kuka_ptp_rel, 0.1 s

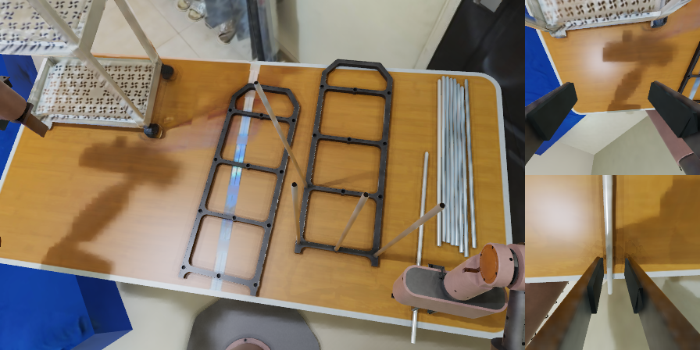R joints 106 -76 -92 -99 15 123 4, 293 -376 32, -15 -1 -99, 0 -100 1, 22. L joints -120 -86 103 -112 -16 139 -21, 450 407 233, 0 0 -100, -1 -100 0, 78. Camera 241 -158 797, 31 17 -93, 20 -97 -10

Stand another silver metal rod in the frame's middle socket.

R: PTP_REL {A1 -0.27, A2 -0.22, A3 -0.25, A4 0.47, A5 -0.22, A6 -0.74, A7 0.09}
R: GRIP(21.5)
